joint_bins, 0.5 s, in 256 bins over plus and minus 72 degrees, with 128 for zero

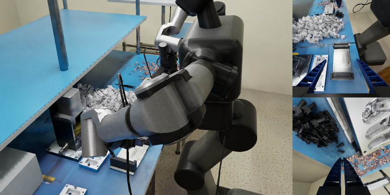R joints 94 -135 -73 -139 -64 76 -67, 212 -345 39, 1 -31 -95, 84 -52 18, 7. L joints -21 104 -47 -111 -29 -54 23, 238 240 111, -5 -74 -67, -100 7 0, 102. Camera -49 917 755, 26 -81 -54, -95 -30 0

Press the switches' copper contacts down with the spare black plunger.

142 125 139 124 197 145 175 2 128 128 128 128 128 128 128 255
